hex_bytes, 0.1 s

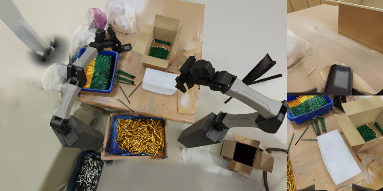R 210 773 379, -58 68 45, 61 -1 79, 74. L -161 977 778, 82 39 41, 44 0 -90, 72. Camera 1000, 1 93 36, 100 -1 0

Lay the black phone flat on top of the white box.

8008008008008008000007BF80A7F67F27CD7DD001
